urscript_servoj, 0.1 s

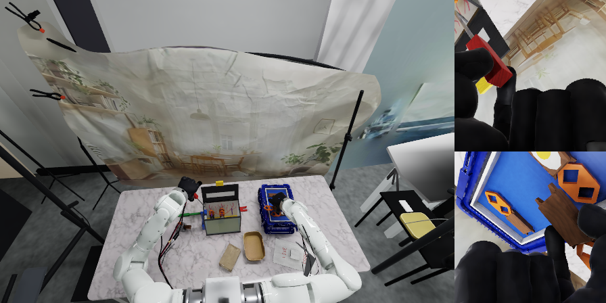R joints -73 -29 67 -98 -52 -14 31, 498 -346 192, -8 12 -99, -100 -2 8, 25, tips -14 -139 197, -4 -166 189, -30 -137 94, -13 -136 82, 2 -128 80. L joints 43 -52 -64 -121 53 -3 -68, 490 129 430, 10 -10 -99, 98 -16 12, 16, tips -27 154 183, -18 166 177, -29 139 86, -18 136 76, 1 131 70. Camera -122 -17 1337, 70 -4 -71, -8 -100 -2
servoj([-1.2755, -0.5073, 1.1743, -1.7156, -0.9023, -0.2416, 0.5333]) # right
rq_move(186) # right
set_thumb([-0.014, -0.139, 0.197]) # right
set_index([-0.004, -0.166, 0.189]) # right
set_middle([-0.030, -0.137, 0.094]) # right
set_ring([-0.013, -0.136, 0.082]) # right
set_little([0.002, -0.128, 0.080]) # right
servoj([0.7588, -0.9146, -1.1173, -2.1108, 0.9237, -0.0591, -1.1910]) # left
rq_move(213) # left
set_thumb([-0.027, 0.154, 0.183]) # left
set_index([-0.018, 0.166, 0.177]) # left
set_middle([-0.029, 0.139, 0.086]) # left
set_ring([-0.018, 0.136, 0.076]) # left
set_little([0.001, 0.131, 0.070]) # left

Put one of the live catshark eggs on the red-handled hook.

servoj([-1.4066, -0.4330, 1.2719, -1.8230, -0.6913, -0.2449, 0.4919]) # right
rq_move(255) # right
rq_move(255) # left
set_thumb([-0.028, 0.154, 0.183]) # left
set_index([-0.018, 0.167, 0.177]) # left
